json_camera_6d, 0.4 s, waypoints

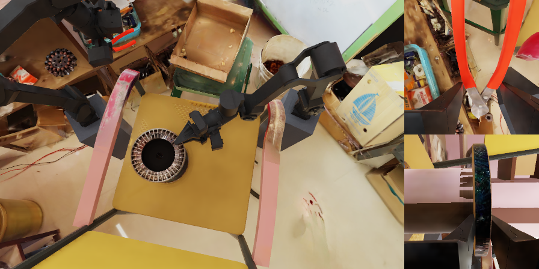R -70 22 700, -84 53 -11, -2 -23 -97, 11. L -277 -277 713, 14 7 99, 16 98 -9, 36. Camera 903, 0 -25 -97
{"right": {"position": [-0.070, 0.022, 0.700], "rotation": [0.542, 0.815, -0.205, -0.018, -0.233, -0.972], "gripper": 0.011}, "left": {"position": [-0.277, -0.277, 0.713], "rotation": [0.976, -0.171, -0.131, 0.160, 0.983, -0.092], "gripper": 0.036}}

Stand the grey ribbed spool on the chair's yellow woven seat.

{"right": {"position": [-0.069, 0.023, 0.703], "rotation": [0.540, 0.815, -0.210, -0.033, -0.229, -0.973], "gripper": 0.051}, "left": {"position": [-0.276, -0.277, 0.713], "rotation": [0.977, -0.169, -0.129, 0.158, 0.983, -0.092], "gripper": 0.000}}
